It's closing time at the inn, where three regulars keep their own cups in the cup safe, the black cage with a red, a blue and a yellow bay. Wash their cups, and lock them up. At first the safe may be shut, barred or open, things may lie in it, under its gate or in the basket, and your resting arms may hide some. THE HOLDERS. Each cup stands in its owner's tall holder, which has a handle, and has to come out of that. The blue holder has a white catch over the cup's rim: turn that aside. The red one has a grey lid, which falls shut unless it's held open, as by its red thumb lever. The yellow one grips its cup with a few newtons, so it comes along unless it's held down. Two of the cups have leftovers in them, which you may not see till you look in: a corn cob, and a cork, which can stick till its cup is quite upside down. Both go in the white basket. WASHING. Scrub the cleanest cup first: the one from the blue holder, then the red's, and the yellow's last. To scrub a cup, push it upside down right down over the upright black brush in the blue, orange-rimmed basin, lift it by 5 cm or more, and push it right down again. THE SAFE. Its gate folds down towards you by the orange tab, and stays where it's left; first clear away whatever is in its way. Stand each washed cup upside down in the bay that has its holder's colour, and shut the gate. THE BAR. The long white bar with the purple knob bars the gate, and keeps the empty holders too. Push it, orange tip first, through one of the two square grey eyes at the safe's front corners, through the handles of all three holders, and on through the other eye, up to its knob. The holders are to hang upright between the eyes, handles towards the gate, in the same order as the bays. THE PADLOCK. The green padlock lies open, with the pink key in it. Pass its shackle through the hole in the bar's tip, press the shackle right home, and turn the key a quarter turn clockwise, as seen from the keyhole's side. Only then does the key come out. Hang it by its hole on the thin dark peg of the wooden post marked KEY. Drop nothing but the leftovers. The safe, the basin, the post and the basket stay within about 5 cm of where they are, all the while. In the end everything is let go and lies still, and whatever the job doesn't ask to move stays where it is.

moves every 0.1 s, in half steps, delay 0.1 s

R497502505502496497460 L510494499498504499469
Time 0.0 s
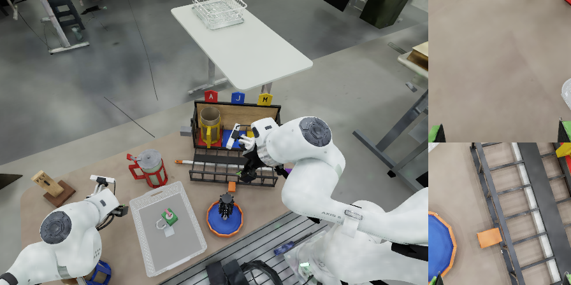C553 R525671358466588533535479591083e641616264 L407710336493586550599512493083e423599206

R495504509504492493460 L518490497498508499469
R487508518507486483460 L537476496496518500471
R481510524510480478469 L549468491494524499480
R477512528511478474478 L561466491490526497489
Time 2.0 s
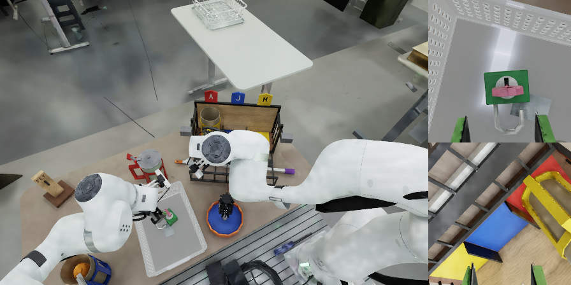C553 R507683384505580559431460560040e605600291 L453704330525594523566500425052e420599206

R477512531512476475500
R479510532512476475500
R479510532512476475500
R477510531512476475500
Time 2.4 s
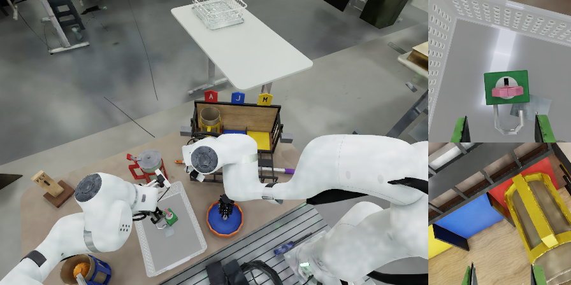C553 R502686391508572569412473540040e598600298 L453704330525594523566500425052e420599206

R477512531512476475500
R480510530514478476500
R482510527512480479500
R486506520508486486500
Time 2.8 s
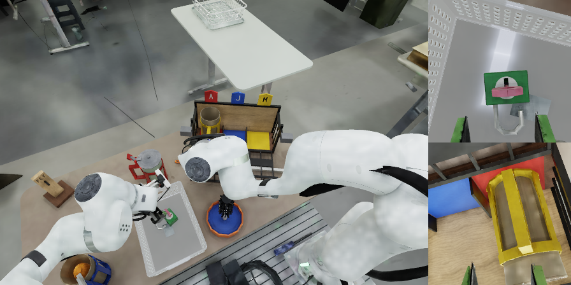C553 R498689396508565575404485524040e594601302 L453703330526594523566500425052e420599206

R490504517507488488500
R490504513505488487500
R490506513504490489500
R490504513505492491500
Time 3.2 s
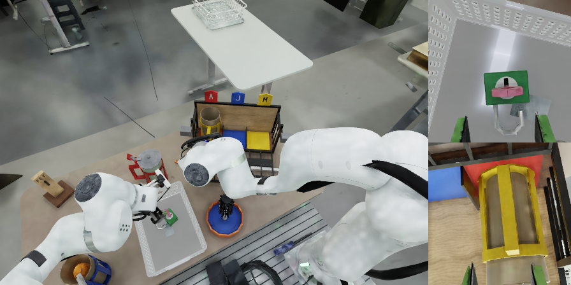C553 R495690399507561579401495513040e591601305 L453703330526594523566500425052e420599206

R494502510504494493500
R494504510504494493500
R493502512505492491500
R495502509503496495500
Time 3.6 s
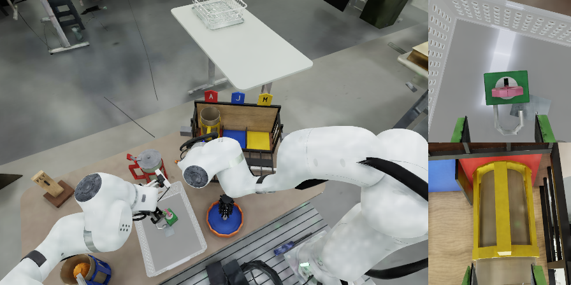C553 R494691401506558582400500507040e590602306 L453703330526594523566500425052e420599206

R498502503
hold
hold
hold
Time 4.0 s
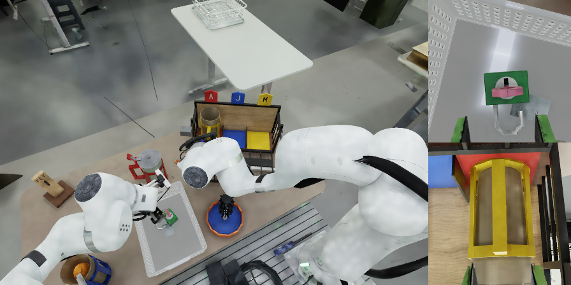C553 R494691401506557582400500507040e589602307 L453703330526594523566500425052e420599207

hold
R502506508 L503510502
R503510515 L508518502
R502522532 L512536507500498500500
R501530542 L516548509500496500500
R503536550 L519556511
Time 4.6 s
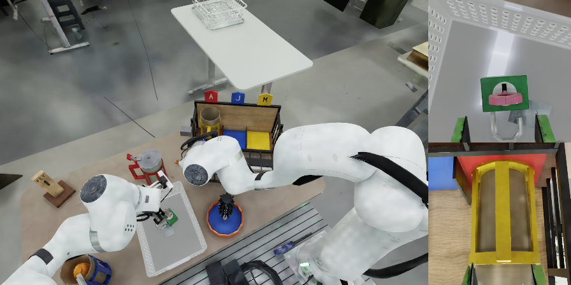C553 R495694405507558581400501508040e588603309 L455709331526594522566500425052e421599210

R501534549501500503500 L520554514502498501500
R500524539 L515540511
R498518531 L509530508
R497508517 L504514505
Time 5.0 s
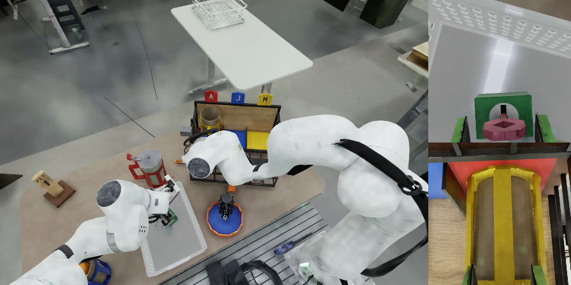C553 R496701415507558581400500508040e584605316 L458719333525594523567500426052e424600218

R498504508 L502508504
R498502503500500500460 L502502501501498498460
R499500502500500500460 L500500500501498498460
R499500502500500500463 L500500500502500501460
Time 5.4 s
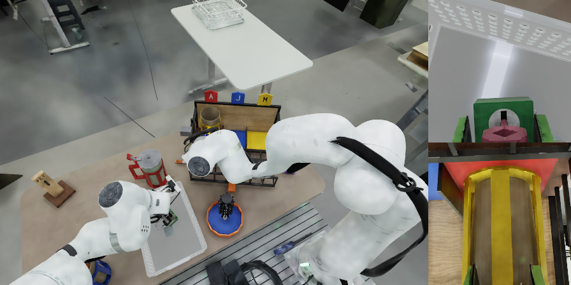C553 R496702416507558581400500508028e583605317 L458720333525594523568500427041e425600220

R499500502500500500472 L500500500502500501460
R499500502500500500481 L501500498500500500467
R499500502500500500485 L499500497500500500468
R499492502500500500485 L499492497500500500468
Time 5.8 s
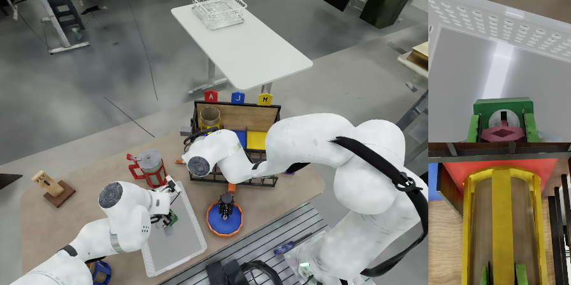C553 R496702416507558581400500508015e583605317 L459720333525594523568500427032e425600219

R500482500500500500485 L499484497
R498466499 L500466500
R501452498 L499456502
R501460498 L499462502
